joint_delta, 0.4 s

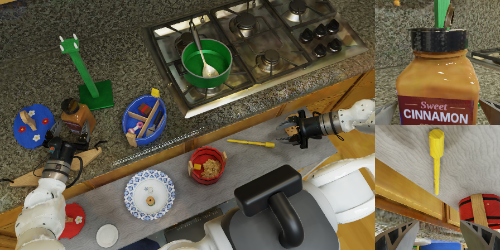R joints 100 -31 -156 -112 -112 31 -37, 271 -316 12, 41 65 -64, -84 54 0, 39. L joints -16 -23 66 -76 -111 -42 -33, 602 349 94, 87 -49 -8, -49 -87 0, 83. Camera 1 194 977, 42 -20 -89, -43 -90 0

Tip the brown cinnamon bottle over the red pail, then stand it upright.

R500500500500500500500501 L529464480525475505501477
